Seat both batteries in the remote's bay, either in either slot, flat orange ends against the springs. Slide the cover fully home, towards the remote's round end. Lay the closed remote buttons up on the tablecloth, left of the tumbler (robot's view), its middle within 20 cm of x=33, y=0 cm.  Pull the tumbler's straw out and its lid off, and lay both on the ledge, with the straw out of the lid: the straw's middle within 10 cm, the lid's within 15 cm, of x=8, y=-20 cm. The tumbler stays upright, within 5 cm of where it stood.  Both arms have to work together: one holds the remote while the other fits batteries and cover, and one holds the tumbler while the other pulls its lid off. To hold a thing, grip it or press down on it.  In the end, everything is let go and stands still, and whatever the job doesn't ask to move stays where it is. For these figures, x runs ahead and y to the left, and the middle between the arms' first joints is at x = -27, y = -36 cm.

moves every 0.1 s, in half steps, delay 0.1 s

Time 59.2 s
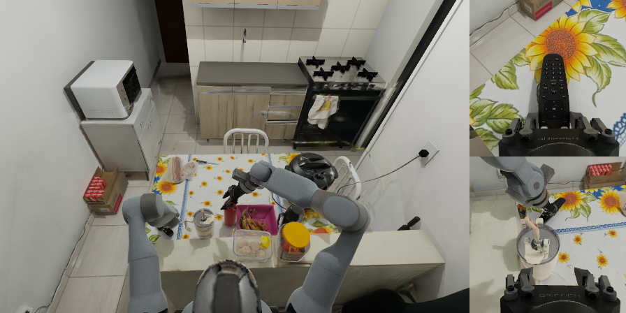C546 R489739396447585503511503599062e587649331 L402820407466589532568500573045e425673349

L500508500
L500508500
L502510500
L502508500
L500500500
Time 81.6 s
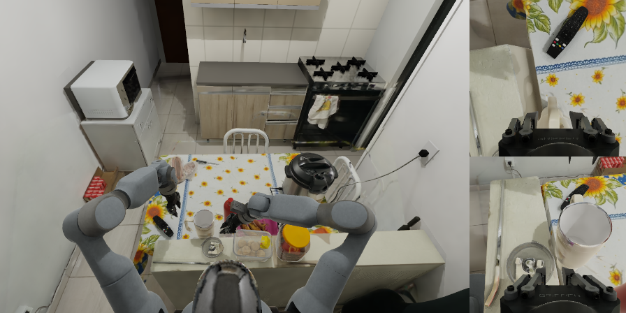C546 R488762373447585504511502599024e595655332 L436754393506600500511499599048e410640318

done
